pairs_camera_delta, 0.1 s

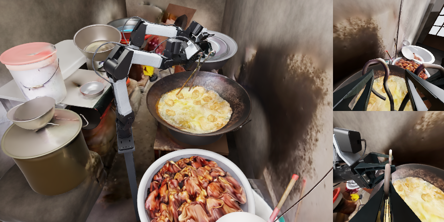R 161 -289 1193, 78 -21 59, 47 82 -32, 6. L 231 -313 1216, 54 68 -50, -82 28 -50, 66. Camera 948, 0 -78 -63

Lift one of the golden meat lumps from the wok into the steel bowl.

R: position x=-14 y=+12 z=+16 rotation rx=+1.4 ry=-2.1 rz=-0.3 grip=-6 | L: position x=-8 y=+23 z=+13 rotation rx=-0.7 ry=+0.0 rz=+1.7 grip=+3
